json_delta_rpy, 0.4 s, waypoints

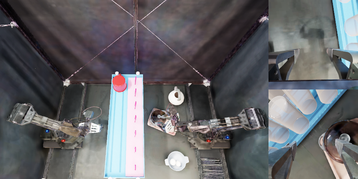R 66 -156 175, 36 70 -62, 70 -64 -32, 63. L 44 272 83, 36 -28 -89, -17 -96 23, 62. Camera -208 -7 1213, 43 2 -90, 1 -100 -1

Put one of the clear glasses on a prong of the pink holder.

{"right": {"position": {"x": -43.4, "y": -2.6, "z": 22.2}, "rotation": {"roll": 16.5, "pitch": -9.0, "yaw": 23.6}}}
